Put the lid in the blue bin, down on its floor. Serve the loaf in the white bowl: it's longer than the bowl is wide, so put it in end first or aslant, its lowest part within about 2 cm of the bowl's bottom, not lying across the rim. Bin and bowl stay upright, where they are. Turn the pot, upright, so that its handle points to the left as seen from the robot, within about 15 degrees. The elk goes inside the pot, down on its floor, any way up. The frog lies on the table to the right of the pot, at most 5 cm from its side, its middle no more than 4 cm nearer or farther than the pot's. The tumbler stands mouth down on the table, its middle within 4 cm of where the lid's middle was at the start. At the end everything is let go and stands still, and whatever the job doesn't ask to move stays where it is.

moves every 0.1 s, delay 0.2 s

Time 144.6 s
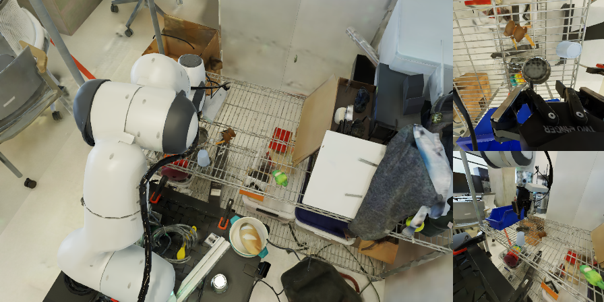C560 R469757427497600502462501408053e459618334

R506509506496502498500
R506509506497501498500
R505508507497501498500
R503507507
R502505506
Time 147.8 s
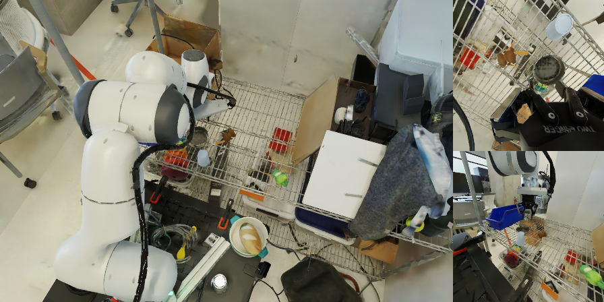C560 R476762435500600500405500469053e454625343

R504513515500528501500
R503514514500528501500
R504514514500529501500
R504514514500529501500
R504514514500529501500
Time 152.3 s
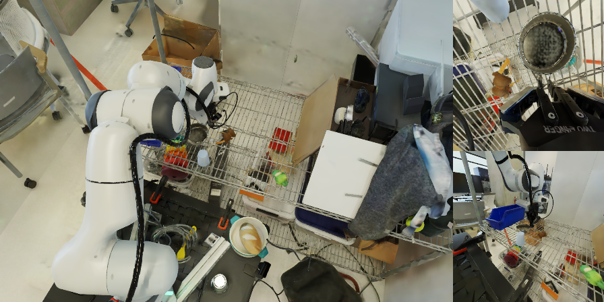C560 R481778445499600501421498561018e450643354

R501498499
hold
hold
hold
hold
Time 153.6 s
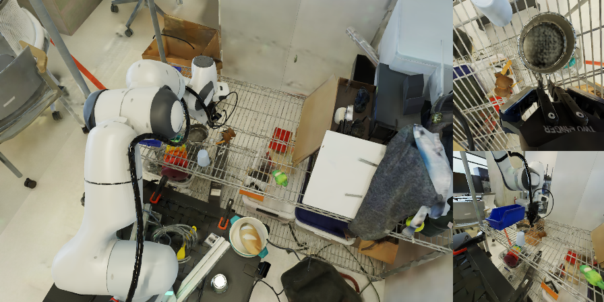C560 R481777444499600501420499560018e449641353

R497502503500495499490
R493502505500489499490
R488502507500482500490
R485502509500477501490
R482501511500474501490
R482501512500473502490
R482500512501473502490
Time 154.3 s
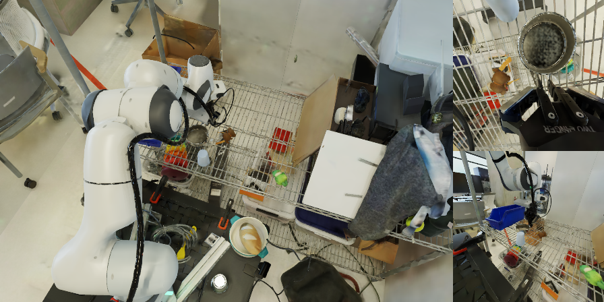C560 R478777445501600499410501543018e448642354

R482500511501473502490
R482500510501472502490
R483500510501472503490
R483499509501472503490
R483498508501473503490
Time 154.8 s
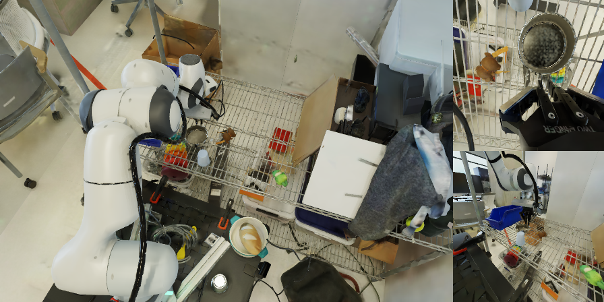C560 R471777446502600498400502509018e448642354

R483498506501473503490
R482497504502473503490
R482496502502473503490
R483496500502473503490
R483495497502472503490
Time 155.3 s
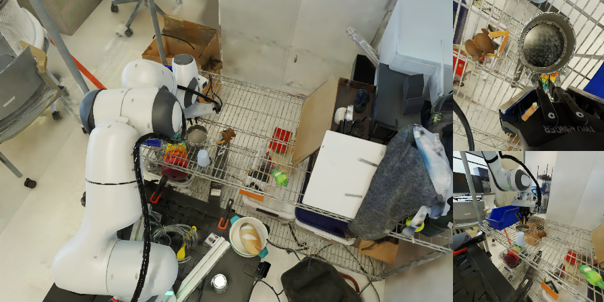C560 R465778446501600498403501475018e448642354

R483494495502472503490
R483494493502472503490
R484493492503473503490
R484495491503473503490
R485496490503473503490
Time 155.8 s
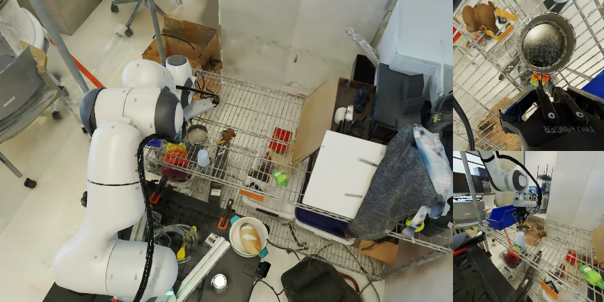C560 R459779444501600497418499443018e449641353

R486497489503472503490
R487497488503473503490
R490496492503480503490
R491495493503483503490
R492495494503484503490
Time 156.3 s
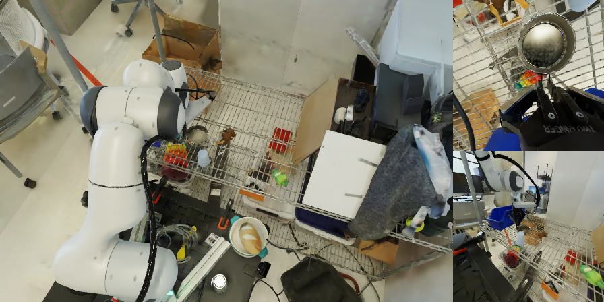C560 R455781439502600496441498420018e450639352

R492495495503484503490
R493497497503489503490
R495499500504493503490
R496500502504496502490
R496500503504498502490
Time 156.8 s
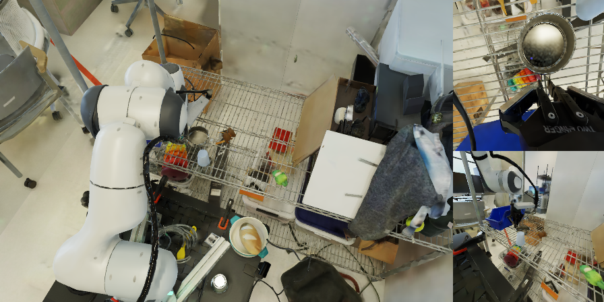C560 R454782437501600496454497411018e451638351

R496499504503499502490
R496499504503499503490
R496499504503499503490
R496499504503499503490
R496499504503499503490
R496499504503499503522
R497499504503500502522
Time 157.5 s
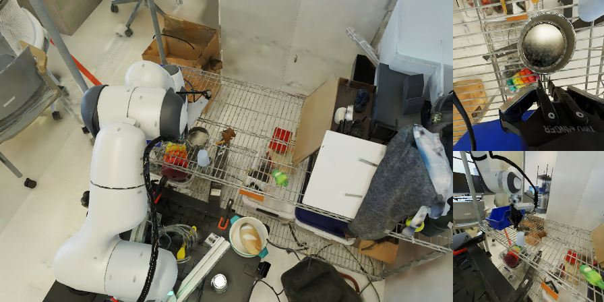C560 R453782436502600497456498410018e452638351

R498499502502500502522
R498499501501500501514
R499499501500500500505
hold
hold
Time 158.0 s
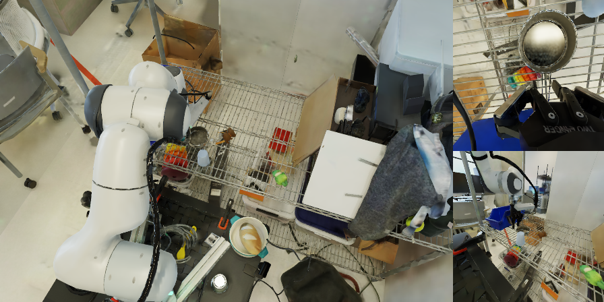C560 R453782437499600499456499410040e453638351

hold
hold
hold
hold
hold
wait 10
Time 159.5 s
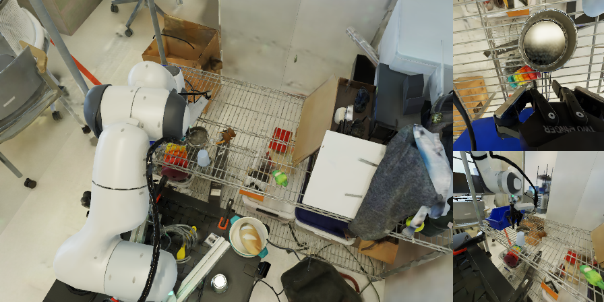C560 R453782438500600499456499410040e453637351

R500489499
R501477499
R509467498500496500530
R516461497500492500530
R528468493500485501527
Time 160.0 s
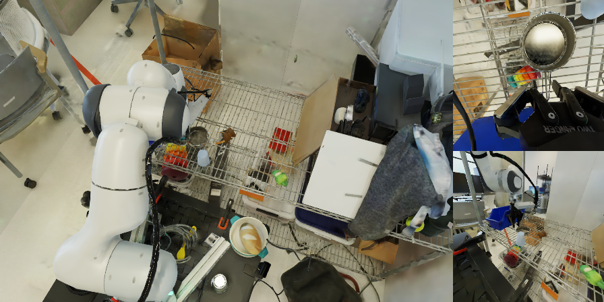C560 R453778438500600499456499410042e453636350

R538478489500480502518
R544488486500477502509
R545494486500475503500
R542496487500474503500
R540496488500474503500
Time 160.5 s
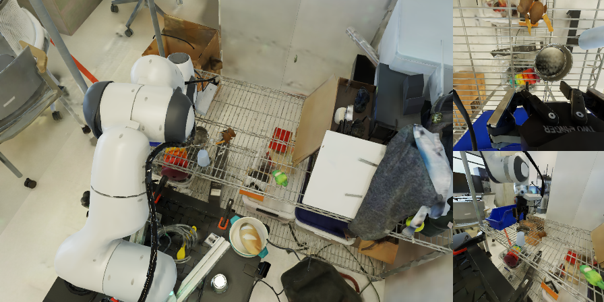C560 R468769438502600499476499403069e458631346

R538494490500474503500
R538493492500473503500
R538493494500473503500
R536493496501475503500
R526495498501481504500
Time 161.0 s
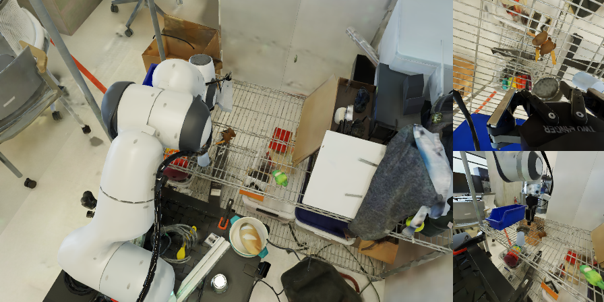C560 R485767434503600498506498400069e467630343

R521497499501483504500
R517498500501485503500
R515498501501485503500
R513499502501487503500
R510500502501489503500
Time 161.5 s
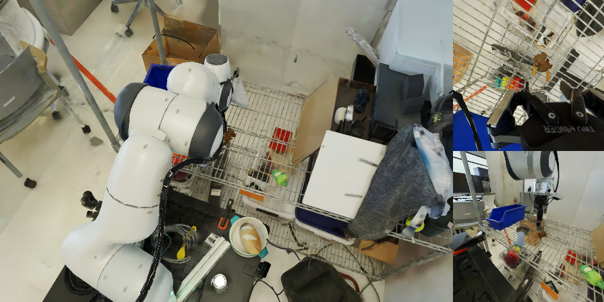C560 R496765432503600498525497403069e472630340

R508501503501491503500
R506502503501492503500
R506503503501492504500
R506503504501492504500
R507503504501492504500
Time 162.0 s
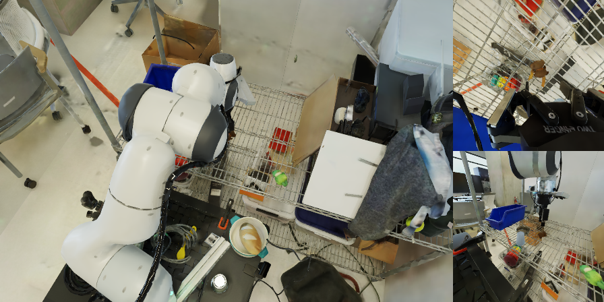C560 R500764432503600498534497406069e474630339

R504504505502494503500
R501505505502496503500
R498506505502497503500
R497506506502497504500
R497506506502497504500
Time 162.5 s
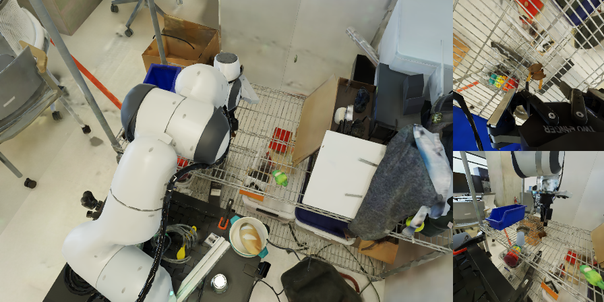C560 R503764431503600497538496407069e475630339

R498506505502497504500
R499506505501498503500
R500505504
R499503504
R498501503
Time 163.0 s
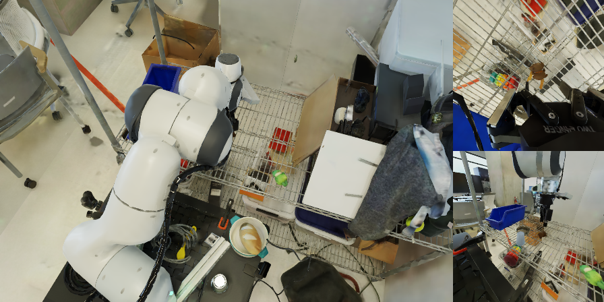C560 R502765432500600498540498408069e477631339

R498499501
hold
hold
hold
R500499498
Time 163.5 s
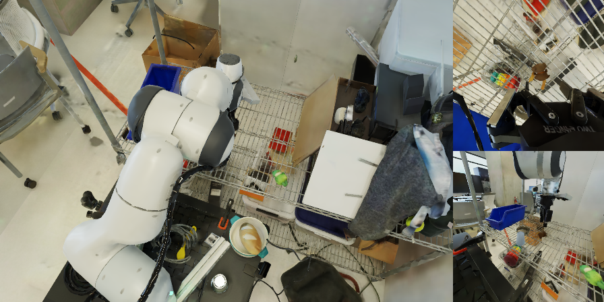C560 R502765433500600499540499409069e478633339

R500499498
R500499498
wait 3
R501510499
R501521499
R501534499
R502545501
R502548504
R503546507
R503537510
R504529511502499498500
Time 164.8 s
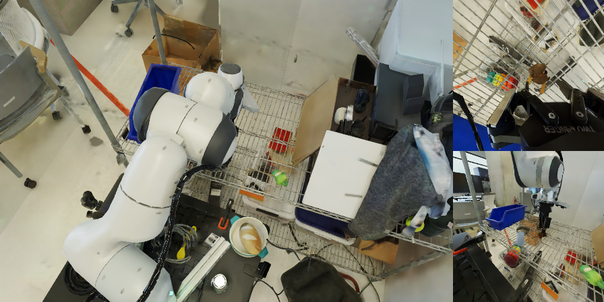C560 R501777430498600497539498408069e479638342

R505519511502499497500
R505512510502499497500
R505508509502499497500
R505506508502499497500
R504506507502499497500
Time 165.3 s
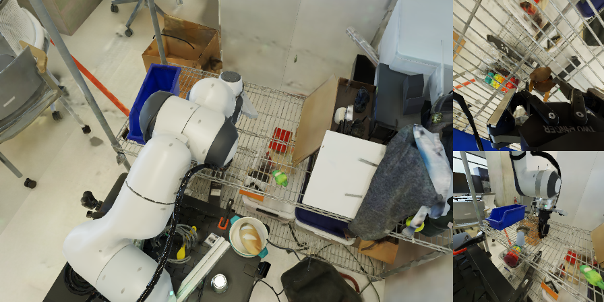C560 R501784431498600497539498408069e480643344

R504506507502499497500
R503506506501499498460
R502505504501500499460
R501503503500501499460
R501501501500501500460
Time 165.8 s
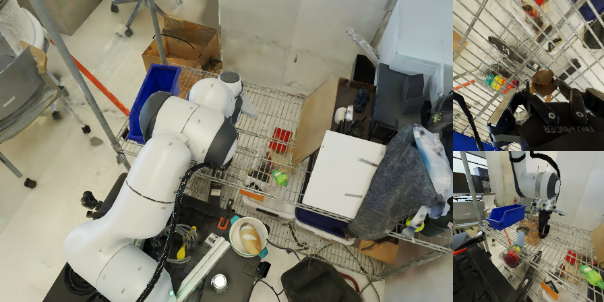C560 R502785432500600499541499409057e480644345

R501501499500501500460
R501502497499501500461
R500502496499501500462
R500502496499501500463
R500502496499501500463
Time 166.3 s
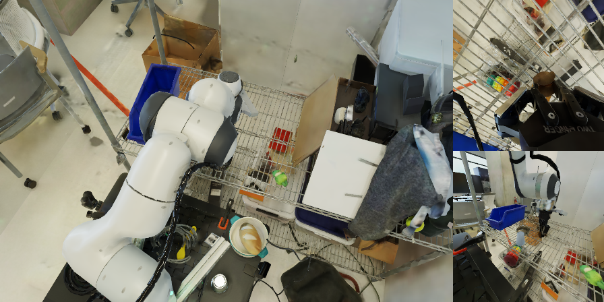C560 R502785434500600500541500409037e479644345

R500502496
R500502496
R500502496
R500502496
R500491496
R500481496
R500469496
R500457496
R498460496
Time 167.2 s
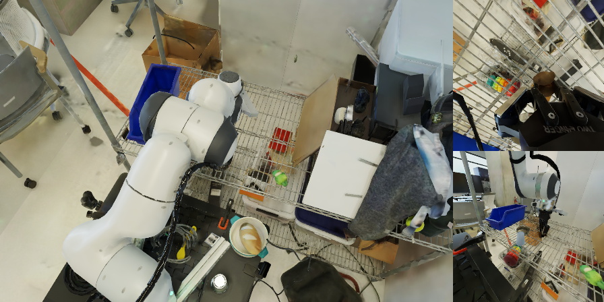C560 R503784434501600500540500408037e479644345

R496467494
R493477492
R491485491
R490488491
R490487491
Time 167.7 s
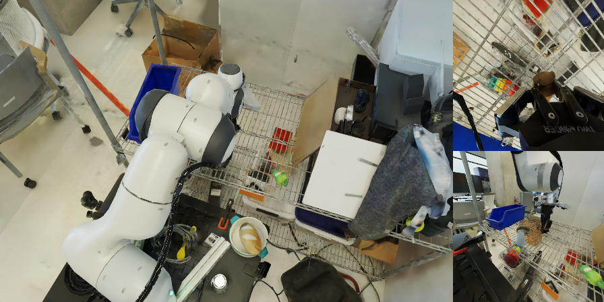C560 R505777435502600500540499408037e478640344

R491487493
R493489495
R496492497
R499497498
hold
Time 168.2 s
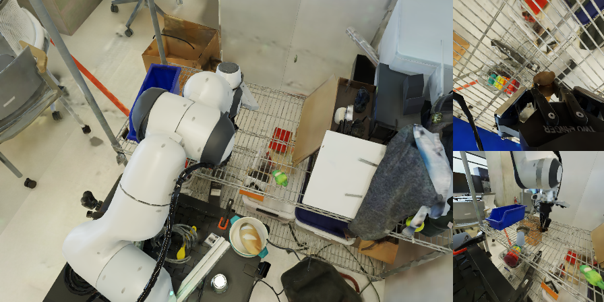C560 R502774433501600499540498408037e478637342

R501503501
R501504502
R500503503
R500503504
R500503504
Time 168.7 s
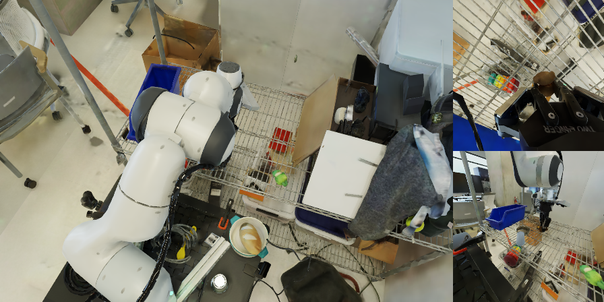C560 R502773432500600498539498408037e478636341

R501503503
R501503503
R501503503
R501502504
R502501504
R502501504
R502500504
R501500503
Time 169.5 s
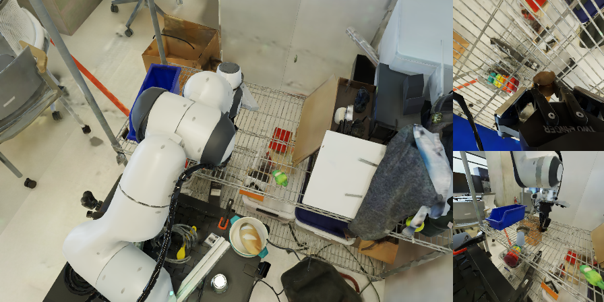C560 R502774432500600498540498408037e478637342

R501500502
hold
hold
hold
hold
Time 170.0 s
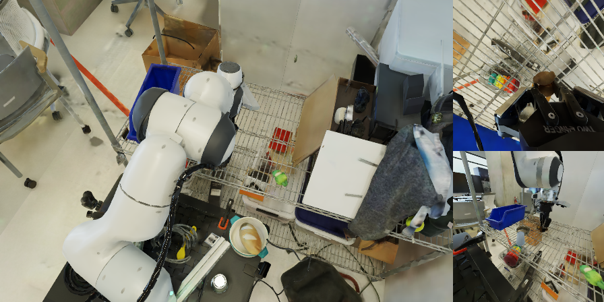C560 R502774433500600499540499408037e477637342

R488500499500503500490
R477499498500507500490
R463498496500511500490
R454497493500514499490
R450495489499516499490
R451492486499517498490
R454489484499518498490
R457487482499518497490
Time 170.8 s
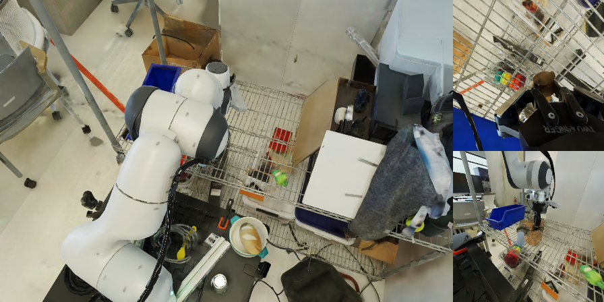C560 R487776435498600500527501404037e473636344

R462494481499517497490
R469501482499515497490
R480503483499512497490
R491508485499508498490
R499509487499506498490
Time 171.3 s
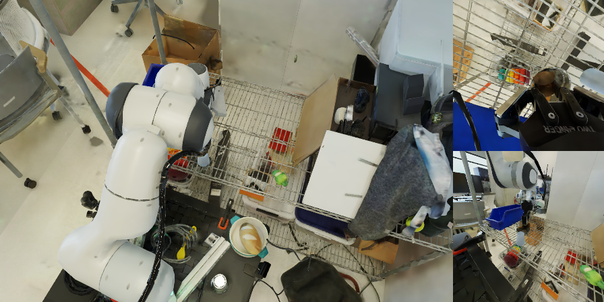C560 R471776433498600500511500401037e466633345

R503511489499504498490
R503512491499504498490
R502512492499503498490
R501511494500503498490
R501510496500503498490
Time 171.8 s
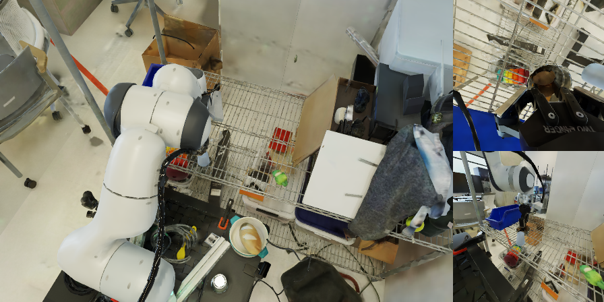C560 R471780431498600499509499400037e465635346

R501509496500503498490
R501507496499503498490
R501505497499503498490
R502503498500503497490
R502501499500502497490
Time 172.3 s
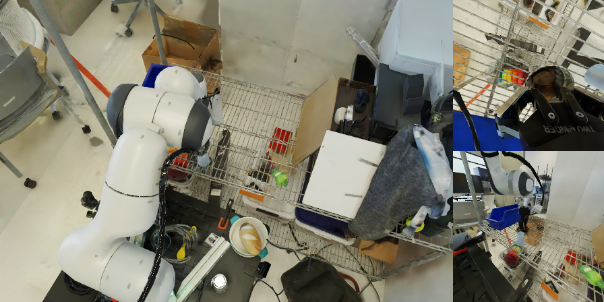C560 R470784430497600499509499400037e465636347

R502501499500502497490
R502501499500502498514
R502500499500503498510
R502500498499502498510
R501500498499501498505
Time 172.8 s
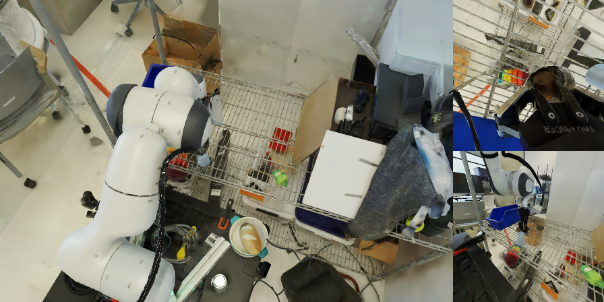C560 R471784431498600499508500400041e465637348

hold
hold
R501499499
R502499499
R502499499
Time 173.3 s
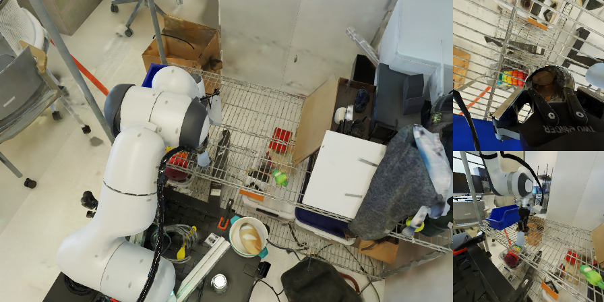C560 R471784430500600499506499400047e464637348

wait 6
R500487499
R500475499
R502462497500501500525
R504453495500502500525
R514460486500506499523
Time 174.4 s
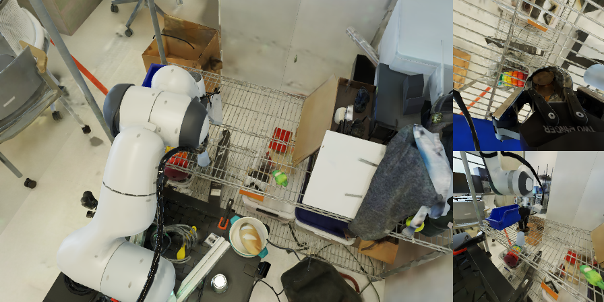C560 R472781431501600499507499400049e463634347

R523470476500510499513
R531483468500513498500
R536492464499515498500
R537495465500516497500
R536496468501516497500
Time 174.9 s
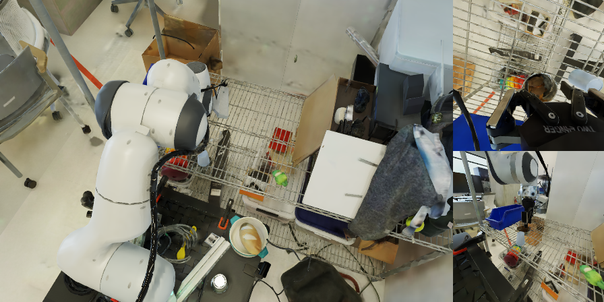C560 R482770427505600498496498400072e464627342

R535495470501516497500
R535495471501515497500
R535494472502515497500
R535494473502515497500
R535495472502515496500
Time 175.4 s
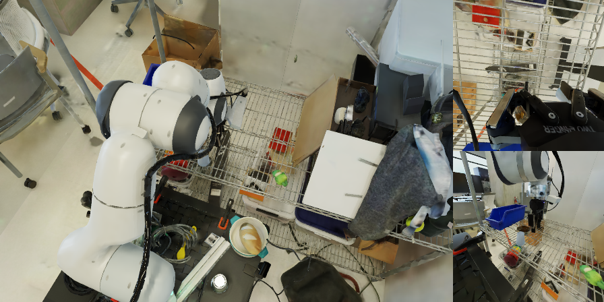C560 R498770417510599494477497403072e465625339

R535495472501515496500
R536495473501515496500
R536495474501515496500
R536495474500515496500
R535496473500515497500
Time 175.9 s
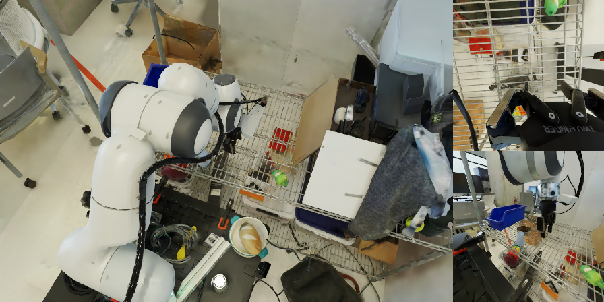C560 R514768408515598491459498409072e467623337

R535496473499515497500
R535496472499515497500
R536497473498516497500
R537497474498516497500
R538497476498516498500
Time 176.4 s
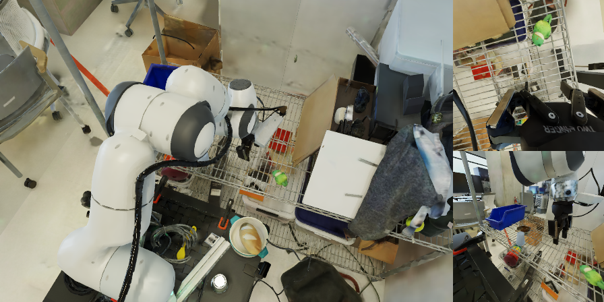C560 R529767399519597486443499418072e469623336

R537498479498515498500
R527501486499511499500
R523504489499510499500
R519506492499509499500
R517506493499508500500
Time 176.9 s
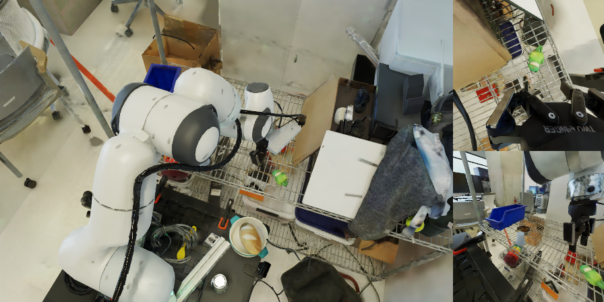C560 R542764390520596480431500428072e471623335

R516506494499507500500
R513506496499506500500
R511506497500506501500
R510506498500505501500
R509506498500505501500
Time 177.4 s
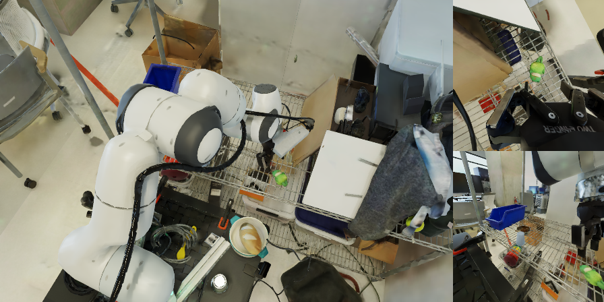C560 R547764386521595477426500433072e473625335

R509505497500505501500
R509505498500505501500
R507506499501504501500
R504506501501504501500
R502507501501503502500
